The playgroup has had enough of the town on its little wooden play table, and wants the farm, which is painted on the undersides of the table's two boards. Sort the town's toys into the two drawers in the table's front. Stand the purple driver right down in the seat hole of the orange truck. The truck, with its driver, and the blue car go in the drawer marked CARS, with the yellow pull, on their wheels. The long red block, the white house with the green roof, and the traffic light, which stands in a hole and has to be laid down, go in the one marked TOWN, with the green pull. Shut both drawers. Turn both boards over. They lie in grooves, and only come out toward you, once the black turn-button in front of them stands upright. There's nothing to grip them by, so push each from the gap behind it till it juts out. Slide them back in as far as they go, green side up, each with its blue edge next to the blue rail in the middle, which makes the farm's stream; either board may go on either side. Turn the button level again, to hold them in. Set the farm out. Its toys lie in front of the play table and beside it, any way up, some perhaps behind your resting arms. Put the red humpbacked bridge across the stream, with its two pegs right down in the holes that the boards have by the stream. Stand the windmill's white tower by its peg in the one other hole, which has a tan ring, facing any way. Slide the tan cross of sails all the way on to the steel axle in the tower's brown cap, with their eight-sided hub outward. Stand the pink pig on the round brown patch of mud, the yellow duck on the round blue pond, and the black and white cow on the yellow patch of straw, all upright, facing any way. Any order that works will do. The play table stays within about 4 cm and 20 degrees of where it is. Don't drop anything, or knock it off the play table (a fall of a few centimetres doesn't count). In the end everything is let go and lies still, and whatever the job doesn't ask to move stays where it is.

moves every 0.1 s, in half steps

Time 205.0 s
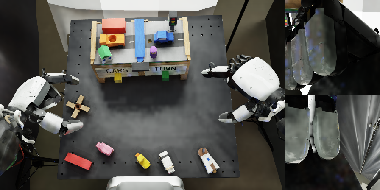C569 R537688318412545485534539414094 L449682311592537512484510598094

R494500502506496495500 L504502502505504506500
R487500503511492491500 L507504502510508510500
R472500503522486483487 L514504505520518520492
R464502505532480476487 L517508509529524528492
R448502505540472470479 L525508513537530535486
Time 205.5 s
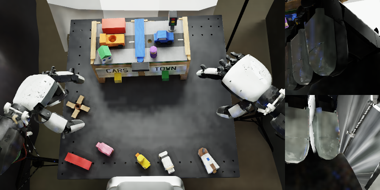C569 R535688321421559487547546425086 L451683312587549507495495600090

R438504505543468464485 L528510514542534538489
R432502504545466463478 L531510514543538540485
R432502504546466462484 L529512515543538543489
R434504503546466462481 L531512517543536543485
R434504503546466462486 L531512514542536541489
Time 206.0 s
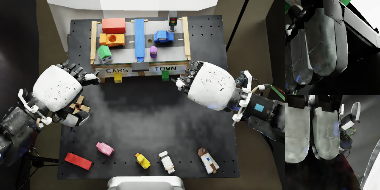C569 R521690324454589504584545468054 L458686316560579508539461583067

R434506503546466462488 L533512513542536541485
R434506503546466462493 L531512514542536541489
R438506502542468466495 L531512514543538543486
R444504500535472470500 L530514513543536543491
R459502499524482479500 L531514514543536543491
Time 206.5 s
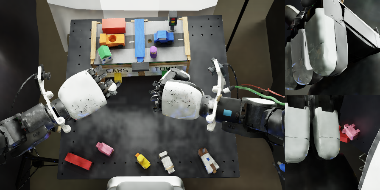C569 R509691326479593530598521504046 L464688320531591528578459547049

R470502497516488485500 L533514513541536544494
R482500496508494494500 L531514514541536544500
R489500496 L530514513541536544500
R494500495 L527514512538532539500
R496500495 L526512511533528533500
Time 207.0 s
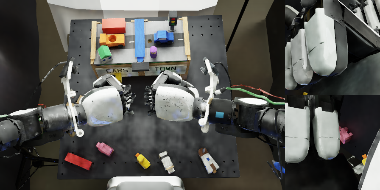C569 R507691326482592534598515509045 L469691323511584552598481511045

R496500495 L519508508523520523500
R495500496 L515506506515514516500
R496500498 L510504503508506507500
L506502501
L503502498
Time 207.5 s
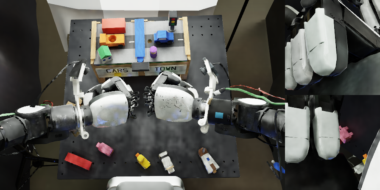C569 R506691326482592534598516509045 L472691325506578562600493499045

L503502498
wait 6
R500502507 L500504507
R499506516 L501506514
R497510530 L502510529
R498514544 L503514540
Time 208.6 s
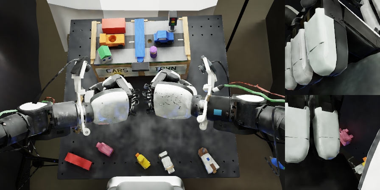C569 R506693329482593533598516509045 L472693328506579561600493499045

R498512540 L505512539
R497510530 L505510529
R497506515500498500460 L504504515500502500460
R498502507500498500460 L502502506500502500460
R498498504501500502471 L501498502500500500471
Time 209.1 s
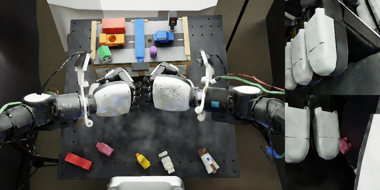C569 R505695333482593532598516509018 L473695332507579561600493498016

R502498503503500500486 L498500501501500502487
R502498503502500499486 L498498501501500502487
R502498503502500499486 L498498501501500502487
R502498503
hold
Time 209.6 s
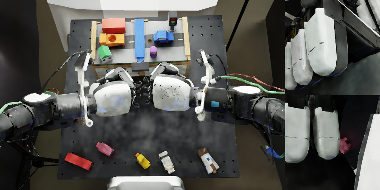C569 R505695333482593533598516510018 L473695332507579561600493498016

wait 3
R500498493 L501500492
R501498484 L502500483
R500500464 L502500463
R501500446 L501500446
R502500428 L501500429
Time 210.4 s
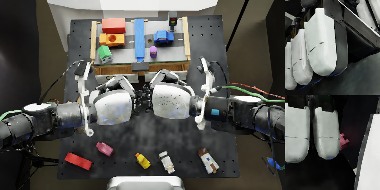C569 R505695327483592535598515509018 L473695325506578563600494498016

R502500418 L502500420
R504500416 L502500420
R503500422494500502490 L503500425
R503500438 L502500440
R504500449 L502498450
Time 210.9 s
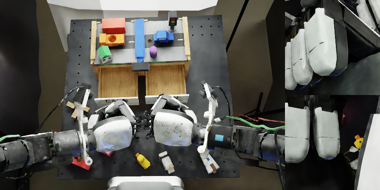C569 R506695312483592535598515510018 L474695310506578562600494498016

R503500468 L503498468
R501500479 L503498480
R501500489498500501524 L500500490498500497525
R501500492498500501524 L501498494498500497525
R502498496497500502516 L502498496498500497519
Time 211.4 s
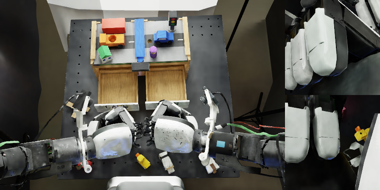C569 R506694308482592534598516510026 L474695307507578562600493497025

R502502496496500501511 L499500498499498498512
R502502496497500500508 L497502500499498498508
R502502496499500498506 L499502498497498500506
R502502499499500498505 L497502500498498501505
R499502498498500501505 L498500501500500500505
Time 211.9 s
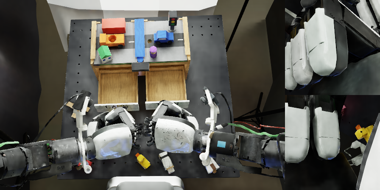C569 R506694308481592533598516510031 L474695306507579561600493498031

R500502497500500500505 L500500500500500500505
R499500498500500500505 L500500500500500500505
L500500500500500500505
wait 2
R500488497 L500486497
R499474496 L499472496
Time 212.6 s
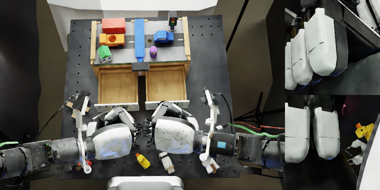C569 R506693307481593533598516510031 L474694306507579561600493498031

R499452498498504501500 L492442499503498500500
R500436503494508502500 L483422501505496504500
R499422518489516506500 L458410517510490507500
R498414534488524507500 L437406533513486510500
R492418559490530503496 L407422553517480512500
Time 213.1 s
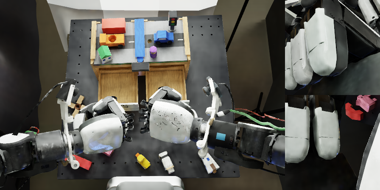C569 R504680309480595525598521498031 L469678307503578562600496501031

R487426575493532498500 L391434568522476516500
R481438587494532492500 L380454574519474515500
R472444589491528489500 L378458578521474514500
R469460582480530493500 L377470576518474514500
R468472570467534500500 L380476574518474514500
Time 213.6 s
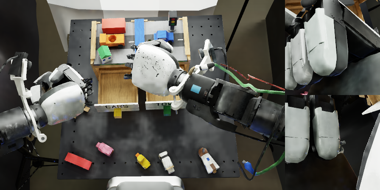C569 R502666329492599515593513465031 L441666325479565573597506522032

R472482562464536502500 L393486567517476512500
R476490554458538507500 L405494557513480510500
R478494544460532508500 L432500539508486507500
R484496538466528508500 L458500527505492504500
R486498528475522507500 L483502513
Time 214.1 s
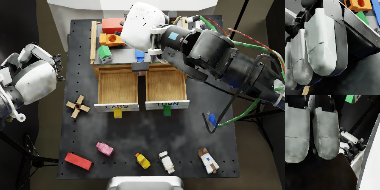C569 R498665340485598485578503438031 L423664336465556575593510536032

R490498520482514503500 L496502505
R493498510491506502500
R495498504
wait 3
R500508500
R501514502
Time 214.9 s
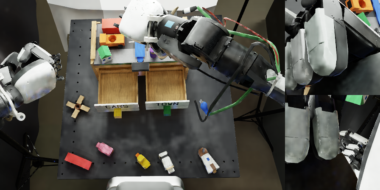C569 R497665342483597480575500434031 L423664336465555575593509536032

R501528502
R501540502
R501536502
R501528502
R501514502500500500469
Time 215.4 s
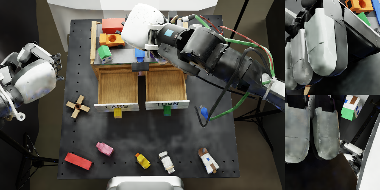C569 R498672342484597480575499434031 L423664336465555575593509536032

R498504501501500502469
R498500501501500502482
R501500502500500500488
R501500502500500500488
R500500500500500500488
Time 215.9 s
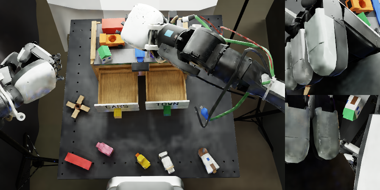C569 R497672342483597480575500434016 L423664336465555575593509536032

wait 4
R498490501
R497478502
R476466511500506500490
R456462518500510500490
R423464528502510499490
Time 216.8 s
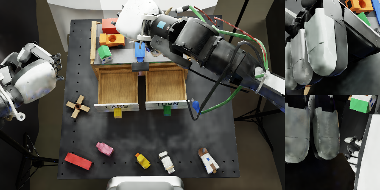C569 R493667345482596480571499429016 L423664336465555575593509536032

R400470534503512500490
R393482534502512499490
R396490529502510499490
R421496518502506499490
R443498511502502499490
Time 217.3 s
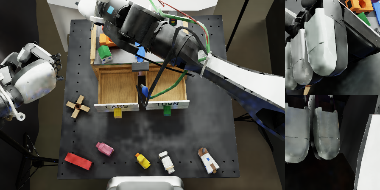C569 R473663352479596483564501423016 L423664336465555575593509536032

R470500503
R488500501
hold
hold
hold
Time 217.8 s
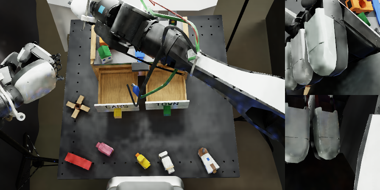C569 R471663352479596483564500423016 L423664336465555575593509536032

hold
R503506500
R503512500499502498490
R504522499
R503526500
R502526499
R499524498
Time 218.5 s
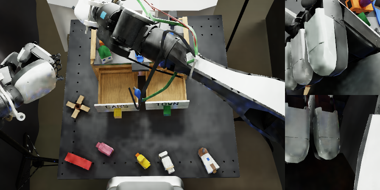C569 R472668352480596483563499422016 L423664336465555575593509536032

R499516498
R500514500
R499506498502500499518
R497502500502500499518
R497500500502498499514
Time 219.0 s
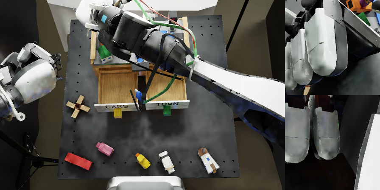C569 R472670353480597484562499422020 L423664336465555575593509536032

R499500498500498500508
R499500498500500500506
R499500498500500500505
R500500500500500500505
R500500500500500500505
R500500500500500500505
R500500500500500500505
R500500500500500500505
R500500500500500500505
R500488500500498500505
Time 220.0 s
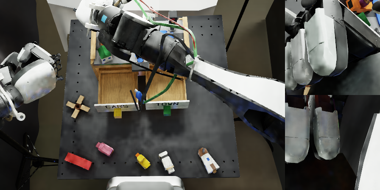C569 R472670352481597484563499422023 L423664336465555575593509536032

R501478502502496499505
R507466502510488497505
R512458503519480495505
R526462505531470494506
R536466508540462490506
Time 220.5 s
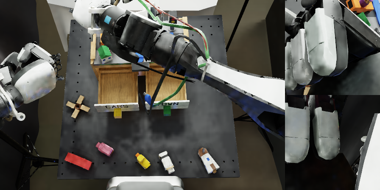C569 R474662353489599498576507436024 L423664336465555575593509536032

R551472511546460495508
R561478511547462502507
R582482515546470510508
R597484519543476517507
R603486522547480512506
